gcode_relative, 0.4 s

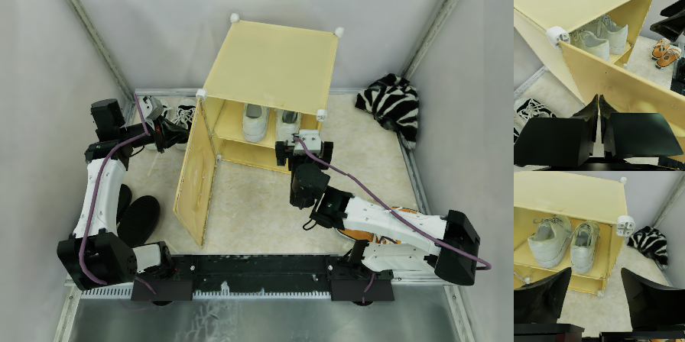R 275 -120 305, 100 -10 0, -10 -99 10, 85. L 317 208 309, 47 -87 -17, -88 -47 1, 0. Camera -172 -5 945, 49 2 -87, 0 -100 -2

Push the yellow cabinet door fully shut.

T1 G91 G1 X-2.2 Y-26.0 Z39.6 A0.0 B2.0 C0.6 S85.8
T2 G91 G1 X-1.2 Y-18.5 Z0.5 A-0.2 B-0.1 C2.3 S0.0
